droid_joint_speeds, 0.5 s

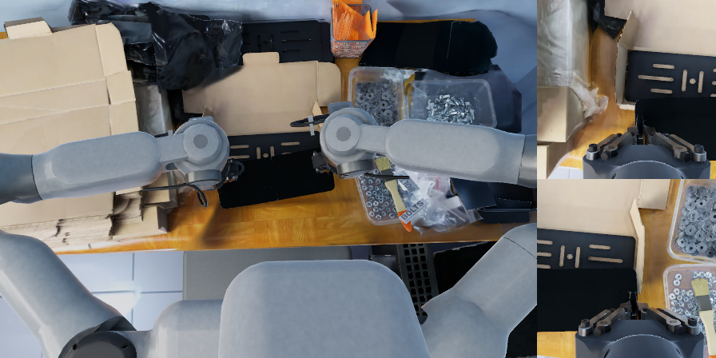R joints 45 44 -91 121 166 -20 65, 359 -136 119, 8 1 -100, 14 -99 0, 9. L joints 153 46 -108 -120 -167 5 -80, 336 101 119, 7 0 -100, 13 -99 1, 9. Camera 91 1 1241, 21 0 -98, -2 -100 0

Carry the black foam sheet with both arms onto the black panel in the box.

[-0.23, 0.11, 0.23, -0.32, 0.00, -0.02, 0.10, 1.00, -0.12, 0.07, 0.11, 0.40, 0.02, 0.47, 0.18, 1.00]
